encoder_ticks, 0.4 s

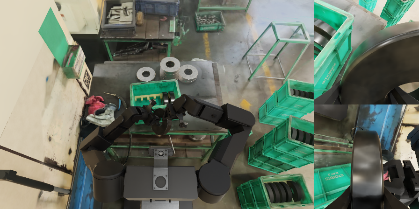R joints -77 33 63 -119 54 64 -65, 344 -34 329, -16 56 -81, -26 77 58, 31. L joints 41 -28 -41 120 66 8 -72, 382 17 277, 26 -73 -63, -85 -48 20, 55. Camera -116 11 1245, 51 1 -86, 1 -100 0
1170,2427,2762,696,2660,2781,1311,31,2509,1724,1580,3411,2803,2133,1226,55

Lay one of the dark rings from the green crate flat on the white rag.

1188,2426,2754,703,2657,2774,1309,20,2515,1717,1586,3417,2810,2132,1238,13
